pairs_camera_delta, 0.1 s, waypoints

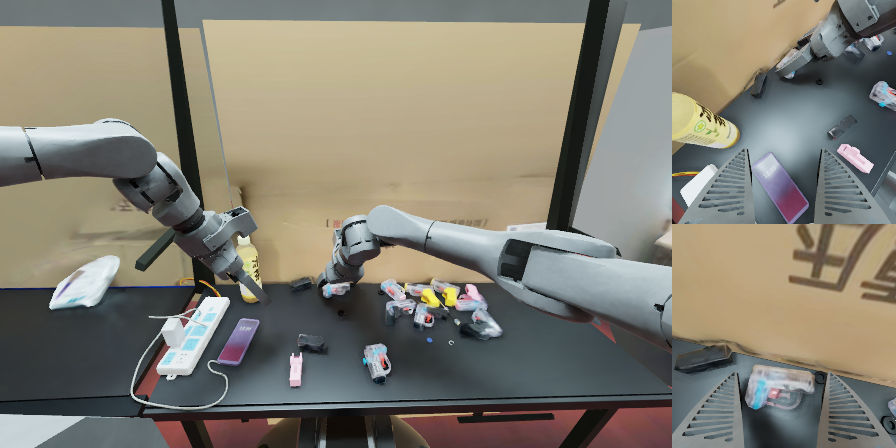R 3 186 860, -14 47 87, 97 -10 22, 108. L -197 162 661, 29 69 67, 69 33 -64, 92. Base. Camera 589, 1 -89 -46

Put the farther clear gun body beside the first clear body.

R: position x=-1 y=+4 z=+2 rotation rx=-0.1 ry=+0.0 rz=+0.0 grip=-40 | L: position x=+0 y=-1 z=+0 rotation rx=+0.0 ry=-0.1 rz=+0.1 grip=-1 | base forward=+0 left=+0 turn_left=+0.0
